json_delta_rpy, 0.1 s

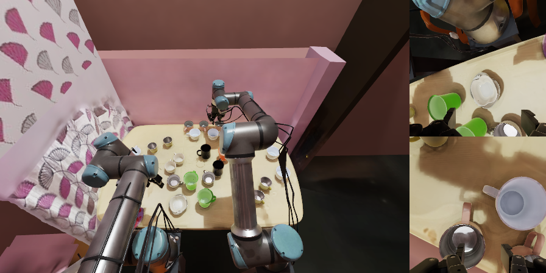R 784 -42 76, -1 0 -100, -42 91 1, 52. L 231 274 197, -14 -43 -89, 28 85 -45, 87. Camera -129 47 932, 67 0 -74, -1 -100 -1

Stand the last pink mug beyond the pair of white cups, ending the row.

{"right": {"position": {"x": 0.5, "y": 0.0, "z": 0.1}, "grip": 1.00}, "left": {"grip": 0.99}}
